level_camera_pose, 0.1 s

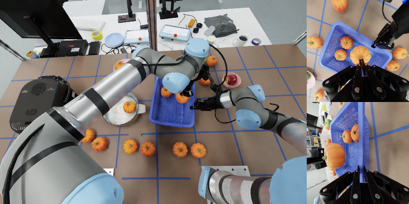R 206 701 287, -66 74 10, 74 67 -11, 14. L 132 606 337, 0 100 -1, 37 -1 -93, 4. Camera 806, -4 90 43, 100 5 0
R551675322434574510574567489014 L533652334500600499537499407004

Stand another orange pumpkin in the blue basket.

R551675322434575510574567489000 L533657334500600499537499407000
